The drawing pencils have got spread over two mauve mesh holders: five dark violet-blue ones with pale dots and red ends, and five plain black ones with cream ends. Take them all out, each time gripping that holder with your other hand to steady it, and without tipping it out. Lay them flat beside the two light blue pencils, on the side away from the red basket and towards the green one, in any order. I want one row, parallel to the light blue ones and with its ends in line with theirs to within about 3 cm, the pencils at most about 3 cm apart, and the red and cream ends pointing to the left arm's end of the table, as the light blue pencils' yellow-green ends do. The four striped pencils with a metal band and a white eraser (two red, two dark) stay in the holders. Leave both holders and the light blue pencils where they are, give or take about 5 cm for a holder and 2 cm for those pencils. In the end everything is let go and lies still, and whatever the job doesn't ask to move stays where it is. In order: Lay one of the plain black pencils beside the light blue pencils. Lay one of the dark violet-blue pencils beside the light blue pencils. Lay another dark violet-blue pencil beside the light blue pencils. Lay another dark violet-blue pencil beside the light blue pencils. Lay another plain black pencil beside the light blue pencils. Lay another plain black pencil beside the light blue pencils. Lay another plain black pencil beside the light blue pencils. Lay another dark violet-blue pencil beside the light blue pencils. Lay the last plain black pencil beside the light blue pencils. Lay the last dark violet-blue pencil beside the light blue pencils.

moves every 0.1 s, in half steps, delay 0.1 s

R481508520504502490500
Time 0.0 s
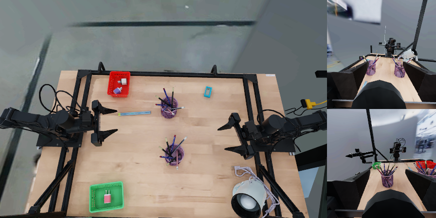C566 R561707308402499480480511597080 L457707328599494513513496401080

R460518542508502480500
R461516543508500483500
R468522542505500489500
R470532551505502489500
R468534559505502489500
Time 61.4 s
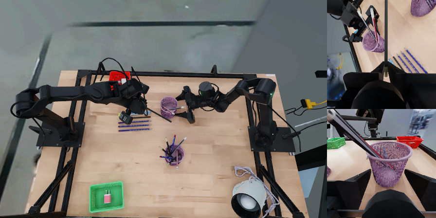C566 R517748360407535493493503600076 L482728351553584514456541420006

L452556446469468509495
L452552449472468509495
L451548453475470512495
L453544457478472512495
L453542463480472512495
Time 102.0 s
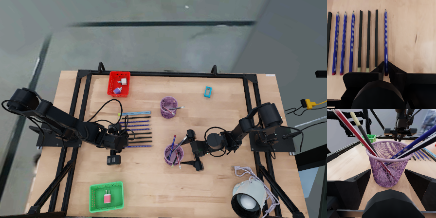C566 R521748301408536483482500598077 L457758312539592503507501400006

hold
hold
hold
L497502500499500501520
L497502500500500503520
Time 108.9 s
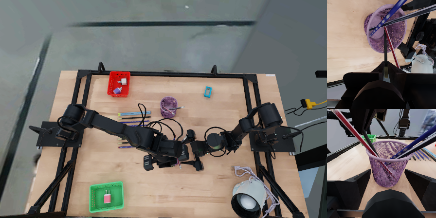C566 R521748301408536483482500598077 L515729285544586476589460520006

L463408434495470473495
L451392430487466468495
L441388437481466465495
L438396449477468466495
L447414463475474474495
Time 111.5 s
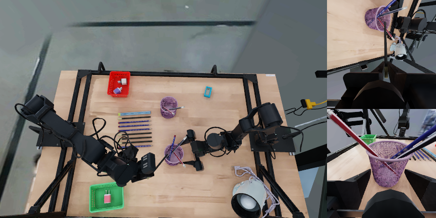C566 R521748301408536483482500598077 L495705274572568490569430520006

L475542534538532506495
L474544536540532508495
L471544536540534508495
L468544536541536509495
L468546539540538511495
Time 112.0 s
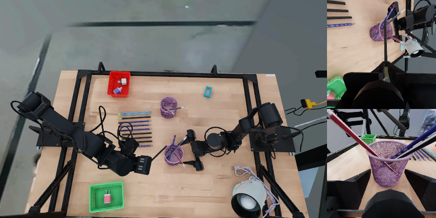C566 R521748301408536483482500598076 L488716283565576494573435476006

L467548537540540511495
L462548536538540512495
L461546537538540512495
L461544535536540512495
L461542535533540512495
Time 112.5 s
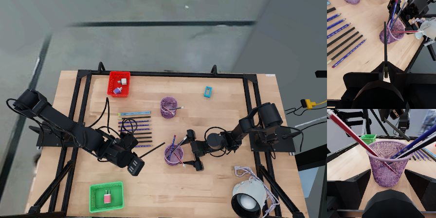C566 R521748301408536483482500598076 L479727292556583498562457434006

L461544535531538514495
L461540532529538514495
L462538530527538512495
L462536528524536512495
L465532525520534511495
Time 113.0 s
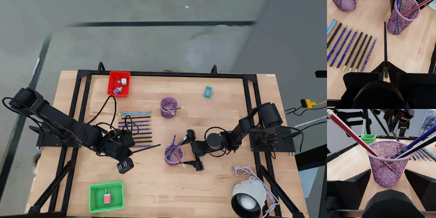C566 R521748301408536483482500598076 L469736300547588502538482409006

L468530522519530510495
L469528520517528511495
L473522516514524508495
L478520515511520508495
L482516510509516506495
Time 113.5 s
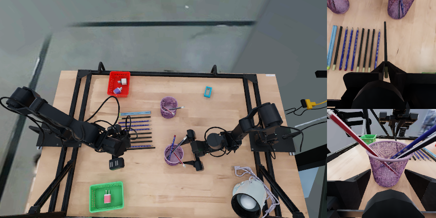C566 R521748301408536483482500598076 L461743305540592504515497401006

L487510507506512503495
L492506506503508503495
hold
hold
hold
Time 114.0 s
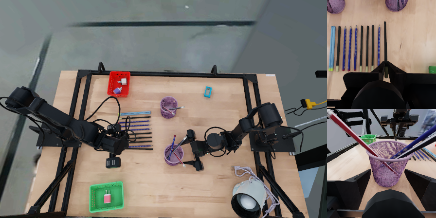C566 R521748301408536483482500598076 L459745307538592504507501400006

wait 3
L499518499
L493558496
L486588497
L483574500
L487536502
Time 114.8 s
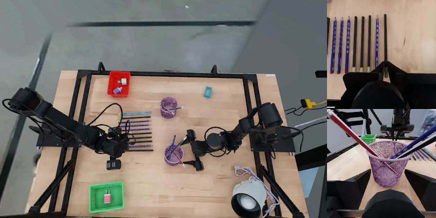C566 R521748301408536483482500598076 L458755306539592503507500400006

L496510501
L497504500
L496504501
L496504501
hold
L497502500501500501520
L499500501501500501520
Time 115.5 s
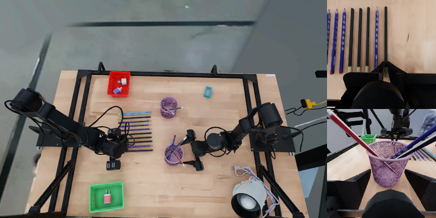C566 R521748301408536483482500598076 L456758306539592503507501400008

L497492500500500500516
L500482500
L500486500
L501494501
hold
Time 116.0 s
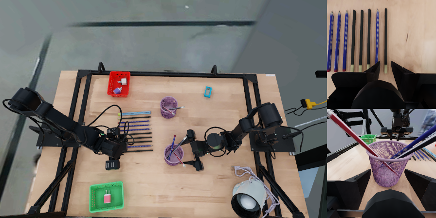C566 R521748301408536483482500598076 L456756306538592504507501400025

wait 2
L501500499
L504498499503504500500
L510494498506508500500
L514492500508512500500
L520488500508516500500
L523486500511520500500
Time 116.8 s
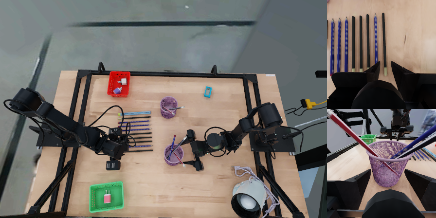C566 R521748301408536483482500598076 L458755306539592505501505400025

L528484500514524500500
L530482498517528500500
L534478499517532500500
L535478501520534500500
L538476501520536500500
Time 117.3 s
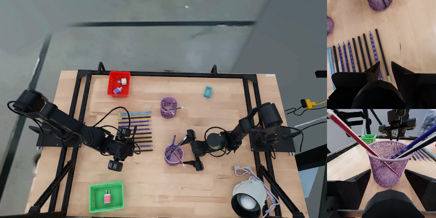C566 R521748301408536483482500598076 L466750306540591507478517404025

L540476499521538501500
L544474501524538501500
L544474501527540501500
L545472502527542501500
L547472503528544502500
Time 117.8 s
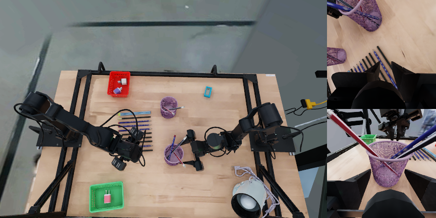C566 R521748301408536483482500598076 L476744305543590510448533422025

L547472506528544502500
L545472505530544504500
L548472505530544504500
L545472508530544504500
L545472508528544505500
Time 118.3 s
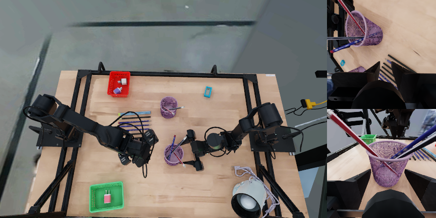C566 R521748301408536483482500598076 L488738306545588514422546457025

L545474508530544507500
L543476508531542505500
L541476509530542504500
L540476511528540505500
L538478509527538507500
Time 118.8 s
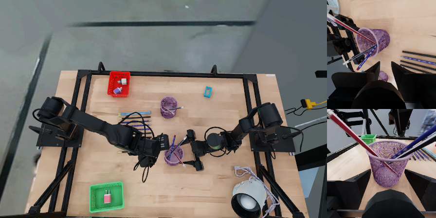C566 R521748301408536483482500598076 L499731308547586518412548500025

L536480509527536507500
L533482509526534508500
L531482508524532507500
L527486509521528507500
L526486508521526507500
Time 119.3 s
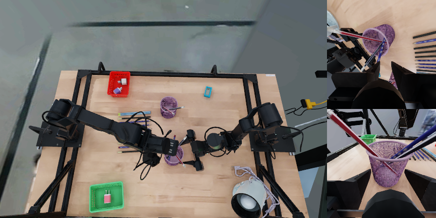C566 R521748301408536483482500598076 L507727310548585521415539536025

L523488508520524505500
L519490507516520504500
L514492505513516504500
L511492505510512504500
L507496504509510503500
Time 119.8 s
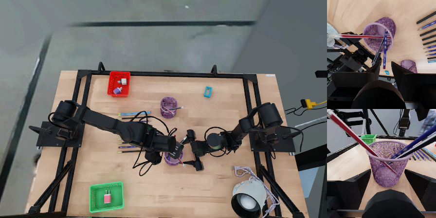C566 R521748301408536483482500598076 L512724312549584524422530555025

L506498503504506501500
hold
hold
hold
hold
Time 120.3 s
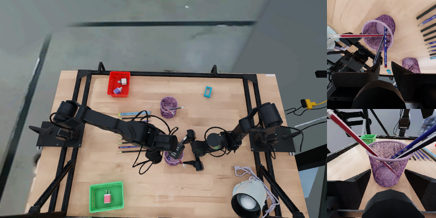C566 R521748301408536483482500598076 L513724312549584524424527559025

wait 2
L510512507501498499500
L526540519503494500500
L530550524503494500500
L517530514
L504508504
hold
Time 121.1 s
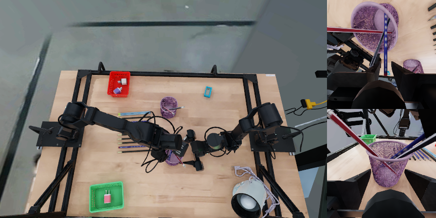C566 R521748301408536483482500598076 L518731316548583527422527557025

hold
hold
hold
L499500501500500500475
L499500501499500501475
L499500501500500500487
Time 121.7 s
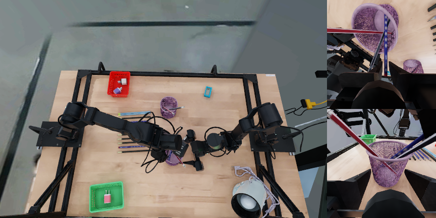C566 R521748301408536483482500598076 L518731316548583527422527557010

L500498500500500500495
L500500500500500500495
L500498500500500500495
hold
hold
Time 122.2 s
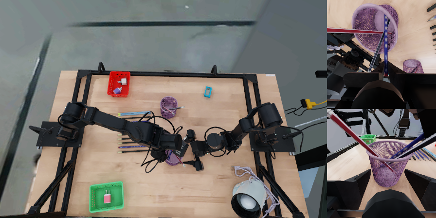C566 R521748301408536483482500598076 L518731316548584526422527557006

L502484513499500496495
L499440547494504486495
L492392584492508473495
L482366602494510463495
L473372594499508463495
L476412563502506474495
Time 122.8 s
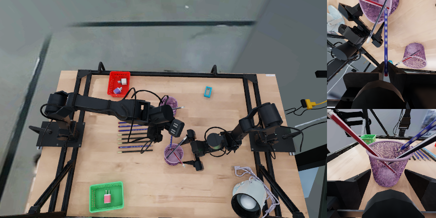C566 R521748302408536483482500598076 L516710332564574520432543559006

L488462524501504490495
L496496504
hold
hold
hold
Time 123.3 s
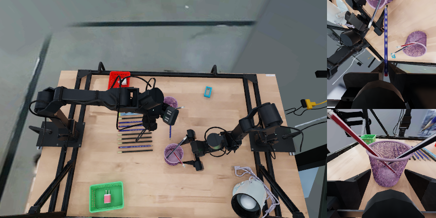C566 R521748302408536483482500598076 L514702338570569519436548560006

hold
L500502497
L499502496497498500495
L497506492494494500495
L494510489490492499495
L491514486486490500495
L490516485483488500495
L488518480482486499495
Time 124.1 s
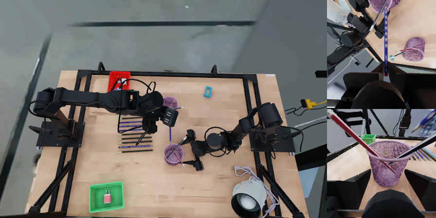C566 R521748302408536483482500598076 L513704335569570518433552553006

L485522475479486499495
L484524476477484500495
L483524472475480500495
L480526472472478500495
L477530469470476502495
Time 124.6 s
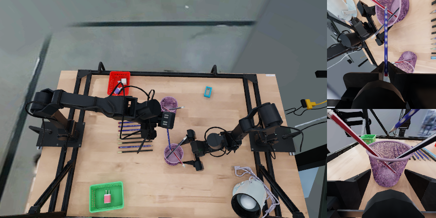C566 R521748302408536483482500598076 L508710329566573514427560531006

L475532471470474502495
L473534468470472502495
L470536468469472503495
L470534468468470502495
L467536468468468502495
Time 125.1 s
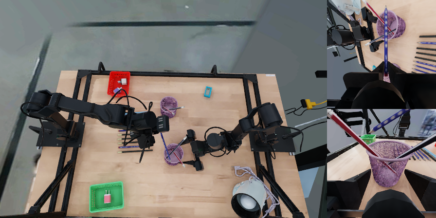C566 R521748302408536483482500598076 L502718321562578511422562497006

L465536467469468503495
L464536468468468505495
L461536471468466505495
L460538472469464506495
L460536472470464505495
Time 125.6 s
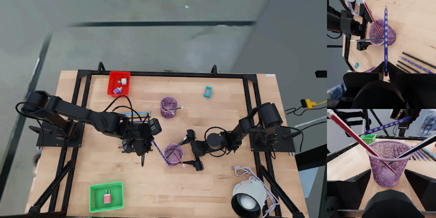C566 R521748302408536483482500598076 L492727313556583507426553458006

L457536472472464506495
L456538477472462506495
L457536478473462508495
L456536480475462506495
L457532481476462505495
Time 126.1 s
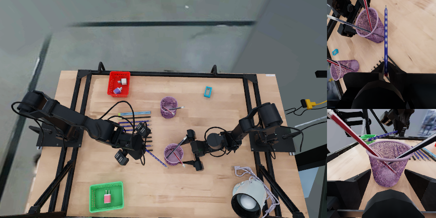C566 R521748302408536483482500598076 L481736307549587504443536426006

L457532484477464506495
L459530485479466507495
L460530487480466506495
L462528491482466505495
L462526491483468506495
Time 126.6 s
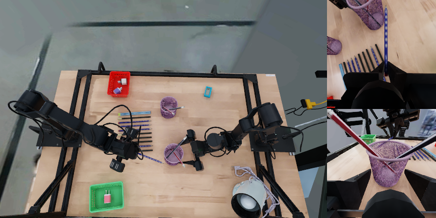C566 R521748302408536483482500598076 L471744303544590504468519407006

L466522492485470505495
L467522494487472504495
L469520495487474504495
L472518498489476503495
L476518499490478504495
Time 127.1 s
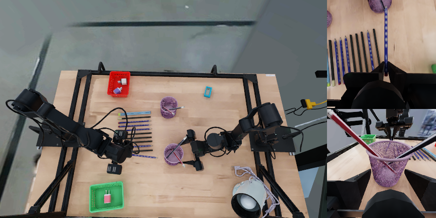C566 R521748302408536483482500598076 L462749301539592504492507401006

L479514496492482503495
L482510499493484502495
L486510500496486501495
L492506500496490501495
L494502500
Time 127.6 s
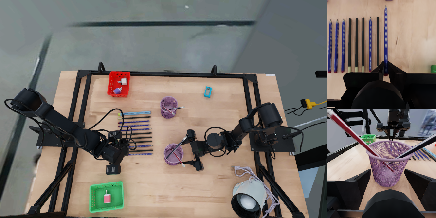C566 R521748302408536483482500598076 L458752301537593504506502400006

hold
hold
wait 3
L500514500
L499540499
L497546500
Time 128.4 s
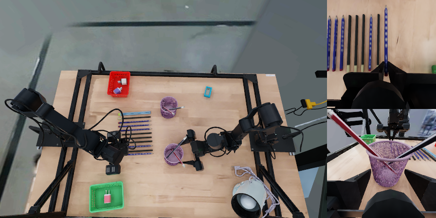C566 R521748302408536483482500598076 L457754301536593504507501400006

L499526499
L500506500
hold
hold
hold
L500500500500500500520
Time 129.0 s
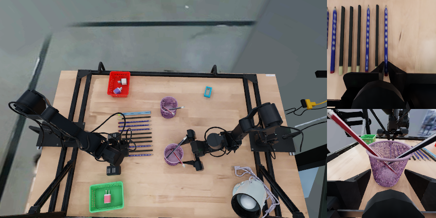C566 R521748302408536483482500598076 L457758301536593504507501400006

L500500500500500500520
L500492500500500500516
L500484500
L501486499
L501494499
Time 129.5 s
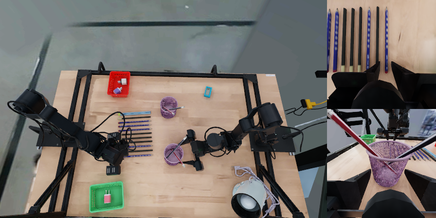C566 R521748302408536483482500598076 L457757301536593504507501400025

hold
hold
R500500500500500500514 L501488499501500499510
L500476500501500499510
R510500501 L500472500500500500515
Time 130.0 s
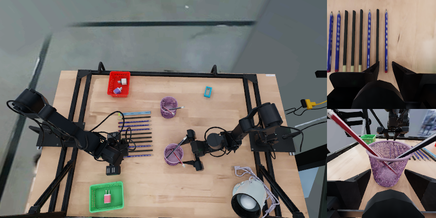C566 R521748302408536483482500598077 L457755301536593504507501400031

R521500504 L500472500500500500510
R528500505 L499472499500500500516
R528498505 L496472499500500500511
R527498504 L496472499500500500517
R526498505 L496472499500500500511
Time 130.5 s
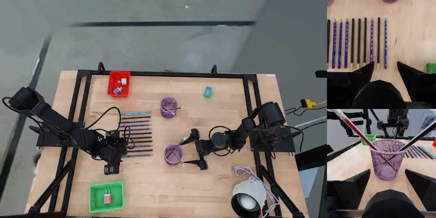C566 R527748302408536483482500598079 L456748301536593504507502400055

R516498504 L499482499500500500507
R514498503 L497486500500500500512
R517494503 L496484499499500499511
R517496503 L496482499500500500506
R516494504 L496484499500500500506
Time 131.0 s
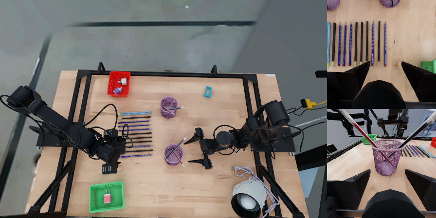C566 R531746303408536483482500598079 L455744301536593504507502400074

R514494503 L496484499500500500506
R514496503 L494486500
R511496503 L496488499
R517492503 L493482499
R521486504 L491476497
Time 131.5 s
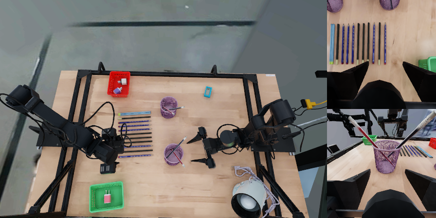C566 R534745304408536483482499598079 L454740300536593504508502400079

R521484504 L489474497
R518482504 L487474499
R510488501 L492486500
R503496500 L497494500
hold
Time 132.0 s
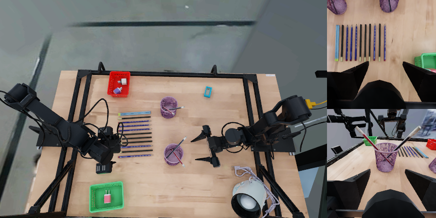C566 R538741304408536483481499598079 L452735300536593504507502400079

hold
hold
hold
hold
hold
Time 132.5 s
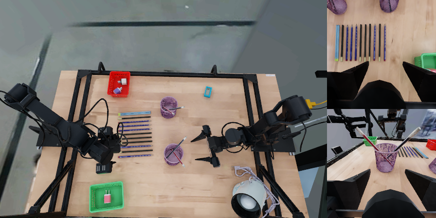C566 R538741304408536483481499598079 L452735300536593504508502400079

hold
hold
hold
hold
hold
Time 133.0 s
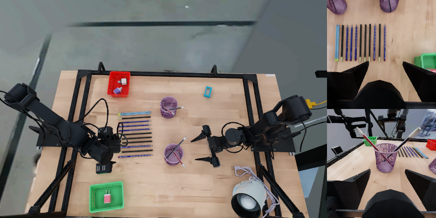C566 R538741304408536483481499598079 L452735300536593504508502400079

hold
hold
hold
hold
hold
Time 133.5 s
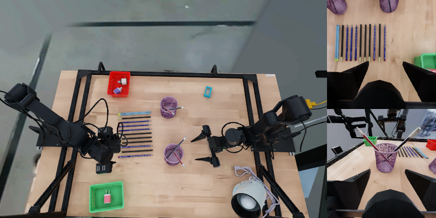C566 R538741304408536483481499598079 L452735300536593504508502400079

done
